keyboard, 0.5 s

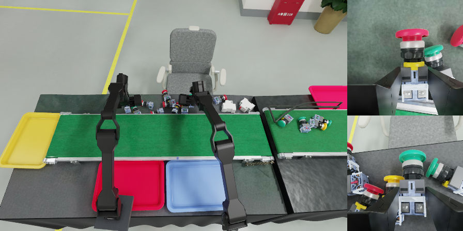R 132 917 699, -13 79 60, 99 16 0, 27. L -254 923 660, -5 96 28, 99 0 16, 25. Camera 1001, 2 84 54, 100 -2 0

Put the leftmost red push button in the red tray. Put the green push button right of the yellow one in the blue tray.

R> d21 r35 s86 k3 e3 l1 x16 L> a6 r50 s82 k4 x14
